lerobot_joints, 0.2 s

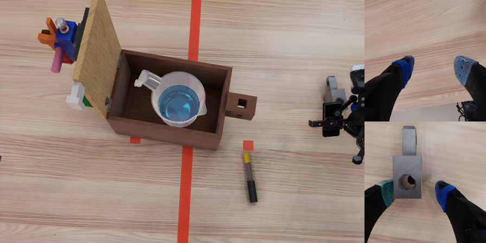R joints 36 38 -59 39 61 9 -23, 369 -286 23, 49 6 -87, 13 -99 0, 45. L joints -39 -95 68 108 -78 4 31, 262 322 203, 49 -1 -87, -25 -96 -13, 48. Camera 128 1 819, 24 1 -97, 6 -100 0
{"right_j1.pos": 35.6, "right_j2.pos": 38.1, "right_j3.pos": -58.5, "right_j4.pos": 38.8, "right_j5.pos": 61.0, "right_j6.pos": 8.6, "right_j7.pos": -22.7, "right_grip.pos": 48, "left_j1.pos": -38.9, "left_j2.pos": -95.5, "left_j3.pos": 67.8, "left_j4.pos": 108.4, "left_j5.pos": -78.1, "left_j6.pos": 3.9, "left_j7.pos": 31.2, "left_grip.pos": 51}

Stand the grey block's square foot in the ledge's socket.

{"right_j1.pos": 36.4, "right_j2.pos": 37.4, "right_j3.pos": -58.8, "right_j4.pos": 37.9, "right_j5.pos": 60.7, "right_j6.pos": 9.7, "right_j7.pos": -22.8, "right_grip.pos": 2, "left_j1.pos": -38.9, "left_j2.pos": -95.5, "left_j3.pos": 67.8, "left_j4.pos": 108.4, "left_j5.pos": -78.1, "left_j6.pos": 3.9, "left_j7.pos": 31.2, "left_grip.pos": 52}
